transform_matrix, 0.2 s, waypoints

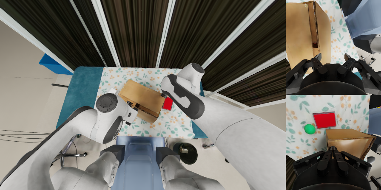R 512 -160 197, -4 28 -96, -90 40 15, 1. L 347 98 235, 6 -3 -100, -91 42 -7, 85. Camera 249 -12 842, 36 1 -93, 5 -100 1
right matrix: -0.429 -0.903 -0.036 0.512 -0.872 0.403 0.278 -0.160 -0.236 0.151 -0.960 0.197; gripper: 0.001
left matrix: -0.419 -0.906 0.062 0.347 -0.908 0.418 -0.029 0.098 0.000 -0.069 -0.998 0.235; gripper: 0.085

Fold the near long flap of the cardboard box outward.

right matrix: -0.429 -0.902 -0.037 0.512 -0.872 0.404 0.277 -0.160 -0.235 0.151 -0.960 0.192; gripper: 0.000
left matrix: -0.412 -0.904 0.114 0.365 -0.911 0.408 -0.055 0.081 0.004 -0.126 -0.992 0.233
